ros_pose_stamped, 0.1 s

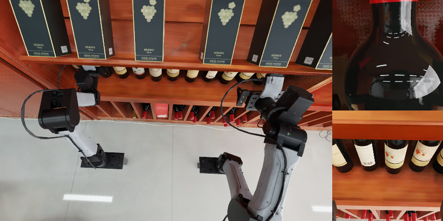R 277 -338 305, 84 3 -55, 3 -100 -1, 98. L 504 374 161, 100 9 0, 9 -100 0, 90. Camera -10 -14 837, 33 0 -94, 5 -100 1
right_pose: {position: {x: 0.2773, y: -0.3384, z: 0.3046}, orientation: {x: -0.879, y: -0.010, z: -0.476, w: 0.012}}
right_gripper: {position: 0.0982}
left_pose: {position: {x: 0.5039, y: 0.3742, z: 0.1612}, orientation: {x: -0.706, y: -0.030, z: -0.707, w: 0.031}}
left_gripper: {position: 0.0902}

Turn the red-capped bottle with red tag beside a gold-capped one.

right_pose: {position: {x: 0.2773, y: -0.3384, z: 0.3048}, orientation: {x: -0.879, y: -0.011, z: -0.476, w: 0.012}}
left_pose: {position: {x: 0.5140, y: 0.3695, z: 0.1601}, orientation: {x: -0.707, y: -0.032, z: -0.706, w: 0.032}}
left_gripper: {position: 0.0909}
